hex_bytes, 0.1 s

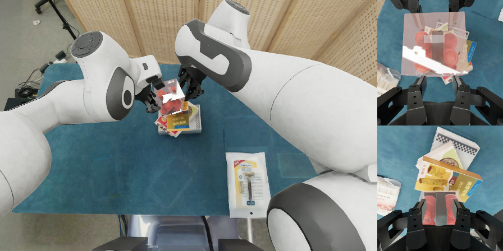R -22 634 383, -42 89 -17, 39 0 -92, 42. L -120 616 335, 23 96 14, 37 4 -93, 43. Camera 847, 0 93 37, 100 0 0

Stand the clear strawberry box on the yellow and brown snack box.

82D80A80F7FF7F080681B81880882E8047FD80C803
